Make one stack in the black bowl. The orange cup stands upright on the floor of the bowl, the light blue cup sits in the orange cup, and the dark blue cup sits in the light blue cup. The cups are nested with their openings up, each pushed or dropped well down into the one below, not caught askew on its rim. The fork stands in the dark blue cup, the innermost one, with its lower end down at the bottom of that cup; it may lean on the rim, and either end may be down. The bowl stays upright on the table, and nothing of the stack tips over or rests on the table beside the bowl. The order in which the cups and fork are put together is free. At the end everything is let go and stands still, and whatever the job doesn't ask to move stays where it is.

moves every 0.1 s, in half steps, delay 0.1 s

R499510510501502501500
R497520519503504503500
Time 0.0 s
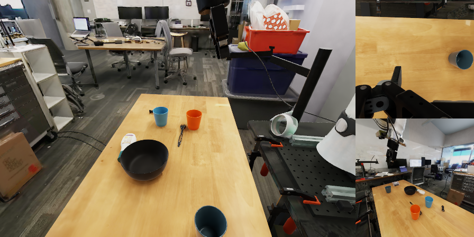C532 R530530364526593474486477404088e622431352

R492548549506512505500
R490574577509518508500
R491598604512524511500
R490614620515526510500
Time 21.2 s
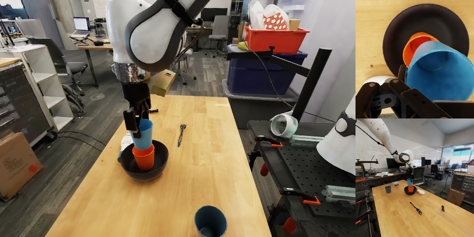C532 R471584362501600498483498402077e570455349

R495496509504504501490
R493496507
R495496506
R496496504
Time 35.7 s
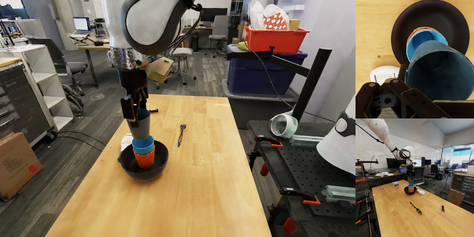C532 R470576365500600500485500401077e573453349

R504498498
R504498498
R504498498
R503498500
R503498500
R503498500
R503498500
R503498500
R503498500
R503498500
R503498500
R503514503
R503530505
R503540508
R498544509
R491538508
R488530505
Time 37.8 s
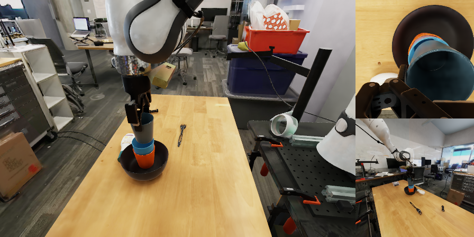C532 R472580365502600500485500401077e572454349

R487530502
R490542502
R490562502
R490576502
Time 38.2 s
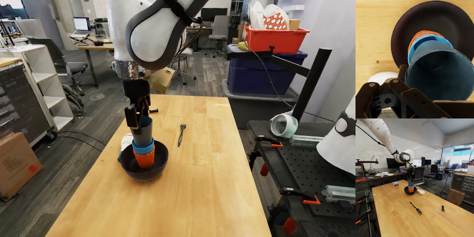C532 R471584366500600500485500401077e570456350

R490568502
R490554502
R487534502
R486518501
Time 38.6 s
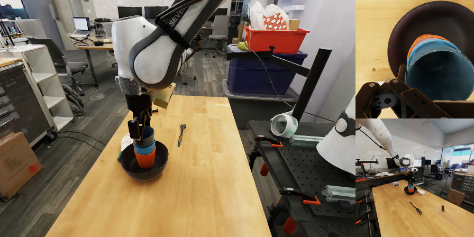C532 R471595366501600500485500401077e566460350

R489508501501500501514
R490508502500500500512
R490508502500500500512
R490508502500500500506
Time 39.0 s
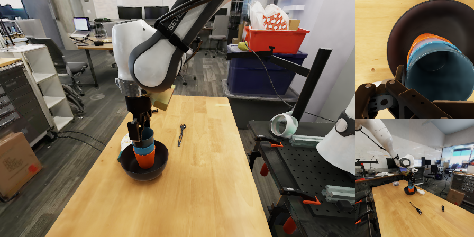C532 R471596366500600500485500401086e565461350

R499484499
R507460495
R516438503501492499500
R525420511501486496500
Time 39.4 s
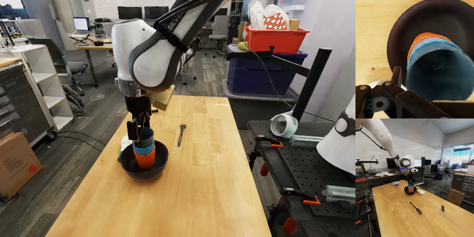C532 R470595366500600500485500401089e565461350

R547432531502462491493
R563452553503444487493
R579474573505426483487
R586490581506416481493
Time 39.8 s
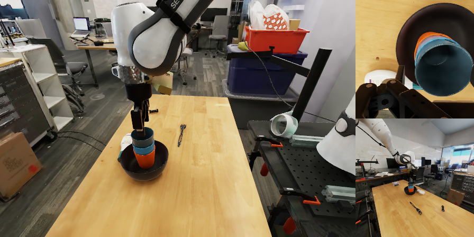C532 R472587370501600500504500400081e569457352

R586494581507408480488
R584494580509406481494
R587488577510404482488
R588484576512404484493
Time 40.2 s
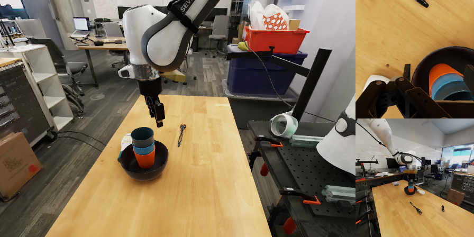C532 R482589384508600505548501412067e571455357

R591492575513406485488
R588502576515406489493
R584538572515410492489
R580572566514414494495
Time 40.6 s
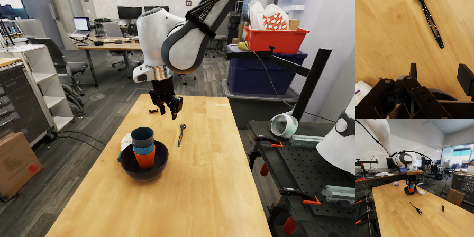C532 R492590396510598516583500445053e574453360

R567604551512432495494
R552626538510448495500
R530622524507468498500
R514612515504480498500
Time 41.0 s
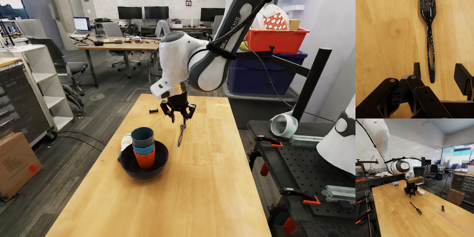C532 R502605404506597523597500475047e572456364

R503580511506488500500
R494552513506492500500
R490524515507494501500
R488506513507496501500
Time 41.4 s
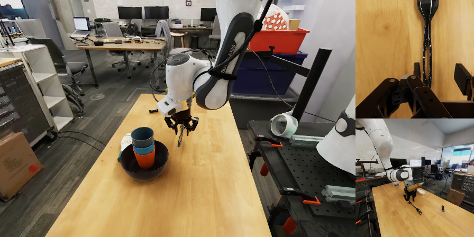C532 R504619404505597523598500481047e566463366

R489496512507496501500
R492494512506496500500
R494494510506496500500
R496496510506498500500
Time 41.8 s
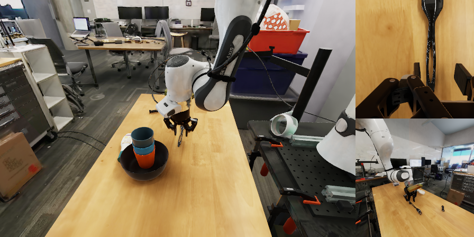C532 R503619404504597523598500481047e565465366

R498496509
R499498504
hold
hold
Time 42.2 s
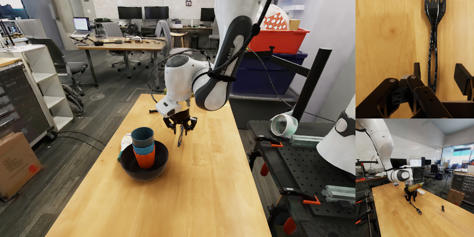C532 R503619405504597525599500483047e565465365

hold
hold
hold
hold
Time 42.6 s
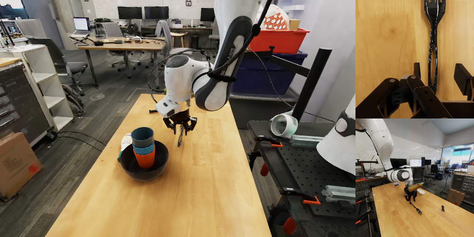C532 R503619405504597526598501482047e564465365

hold
R500506500
R499512499500498500500
R499512499
R497516500
R496518499
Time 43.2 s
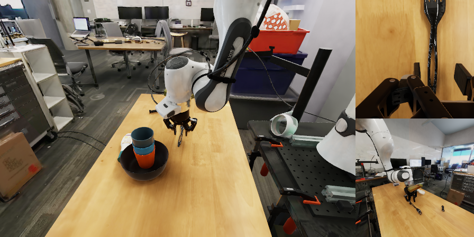C532 R503620406505597526598500482047e564466365

R494514500
R493516499500498500494
R493516499499496501494
R493514499500496503495
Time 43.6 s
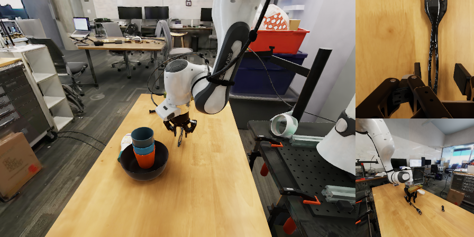C532 R503622406505596526598499483043e563467365

R494516498
R493518499
R493514499
R494512500
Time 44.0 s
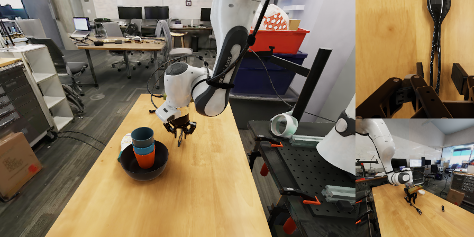C532 R503624405505596526599500484040e562469365

R494510500
R496510499
R496510499
R496512499
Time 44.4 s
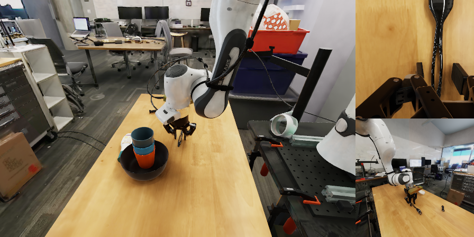C532 R503626406505596526599500484040e561470365

R496512499
R496512499
R496516499
R496518499
R500500500500500500500
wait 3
R500500500500500500460
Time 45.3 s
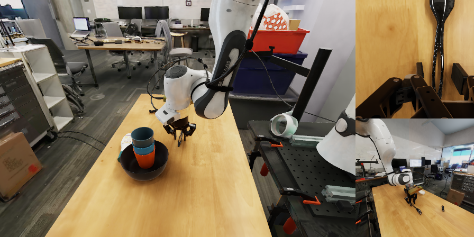C532 R502626406504596526599500484040e561471365

R500500500500500500460
R501500499500500500462
R504502498500500500472
R507502498499500499481
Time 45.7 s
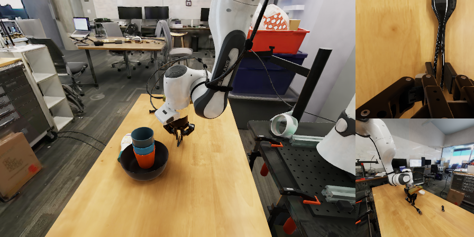C532 R502626406504596527599500484016e561471365

R507502498499500499487
R507502498499500499487
R507502498499500499487
R507502498
R507502498
R507502498
R507502498
R507502498
R507502498
R507486498
R507470498
R505422497
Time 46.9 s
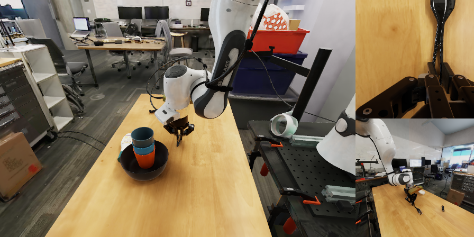C532 R502626406504596527599500484013e561470365

R501374496
R492324488493500502490
R488292481488500505490
R484278467479498505490
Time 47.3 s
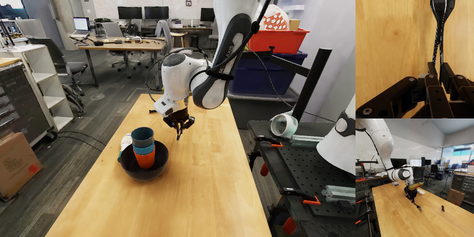C532 R501614406506596526599499483013e567462365

R485280457472498507490
R477292442461498508490
R470304431454498510490
R454326416443496513490
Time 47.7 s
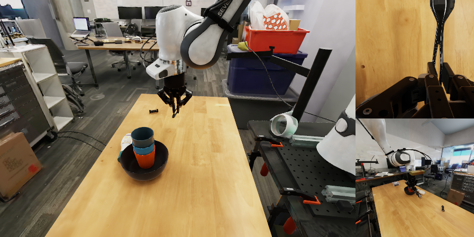C532 R498584400504599512598498482013e583447365

R438344407436496515490
R422370398426496517490
R412390395420496517490
R403416390416496519490
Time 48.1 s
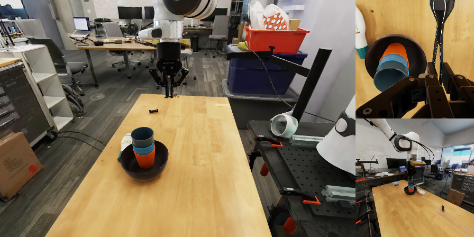C532 R490561383498596473598497482013e591443365

R394434390413496519490
R392456396415496521490
R392470402418498520490
R403496422430498518490
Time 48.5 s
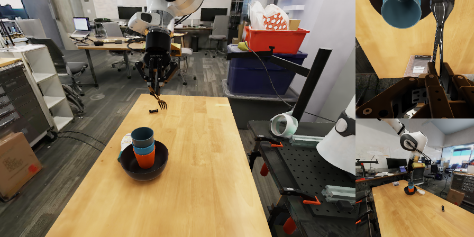C532 R481554367493580440599497484013e587447371

R417514440443498516490
R437534465462498512490
R452546484477500511490
R463556497486500509490
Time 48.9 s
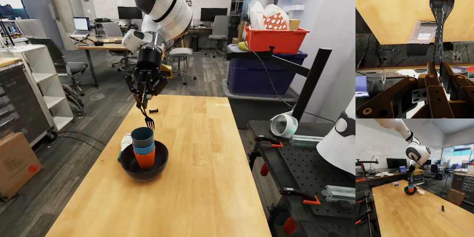C532 R474560357491561421599496485013e578456379

R468568506494500510490
R470592513499500510490
R473614516501500511490
R474598514502500510490
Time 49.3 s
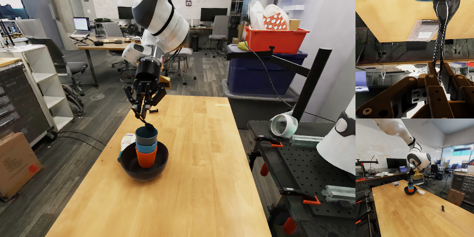C532 R473568355490557419599495485013e574462382

R472568513501500508490
R470532513503500508490
R471510514503500508490
R474506517506500508527
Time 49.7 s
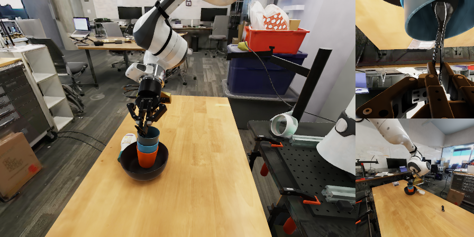C532 R472580355490556417599496485013e570469385

R478506515506500508527
R478508515506500505527
R480504514506500505518
R481492521505500507517
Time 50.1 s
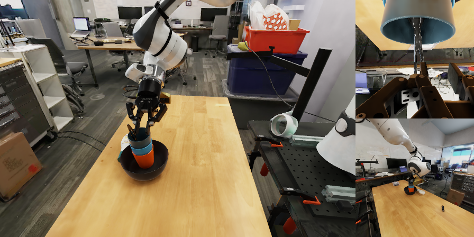C532 R472581356490556418599496485035e570469385

R482480529505500507508
R489454546506500505528
R497430561504498504521
R505418563503498503534
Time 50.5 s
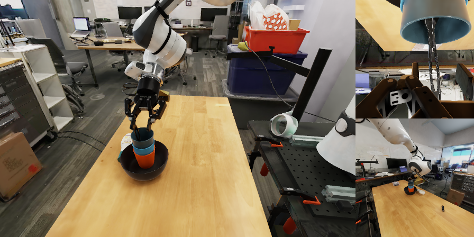C532 R470579359488557419599498484054e570469385

R509412565501498501525
R510426549501500499521
R509444535501500499512
R508464518
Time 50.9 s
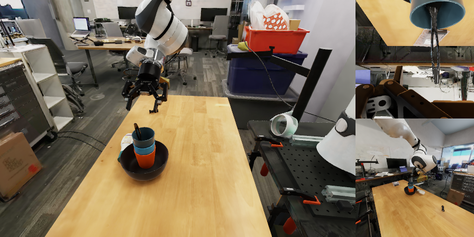C532 R470569368487557419599500485087e573466386

R506476508
R507482504
R504484504
R504484504
R504484504
R504484504
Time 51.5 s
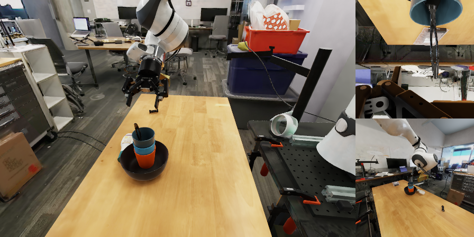C532 R471567369487557419599500485089e574465386

R503486505
R502492504
hold
hold
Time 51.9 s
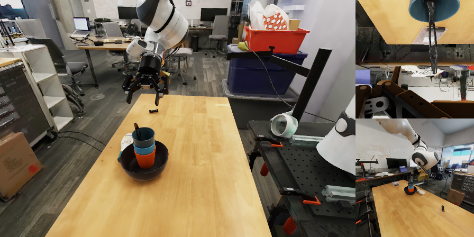C532 R471565369488557419599500485089e575464386

R501504499
R500504497
R500504497
R500504497
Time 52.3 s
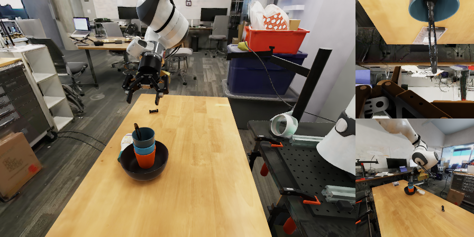C532 R471565370488558419599500485089e575464386

R500504497
R500504497
hold
hold
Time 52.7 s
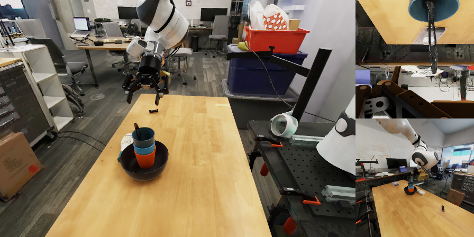C532 R471565370488557419599500485089e575464386

hold
hold
hold
hold
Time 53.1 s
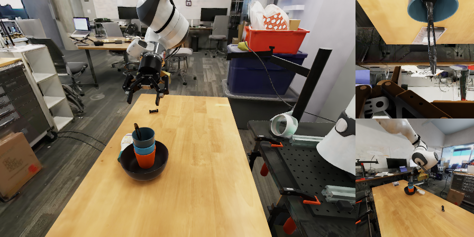C532 R471566369488557419599499485089e575464386

done
